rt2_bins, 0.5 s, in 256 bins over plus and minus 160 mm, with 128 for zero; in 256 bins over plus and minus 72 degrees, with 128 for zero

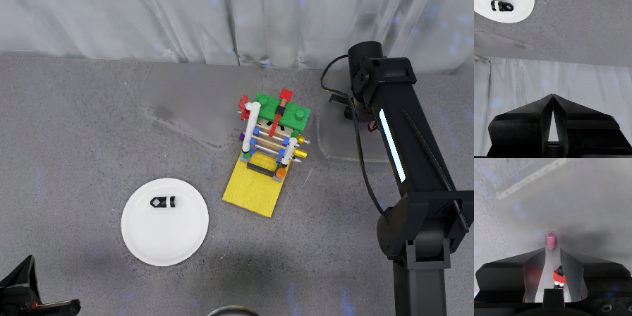R 550 -311 46, 10 -37 -93, 51 82 -27, 18. L 246 281 281, 80 10 -59, -12 99 1, 0. Camera 235 0 768, 31 -1 -95, -2 -100 0

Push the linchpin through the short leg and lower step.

0 128 128 128 128 128 128 200 128 128 128 128 128 128 254
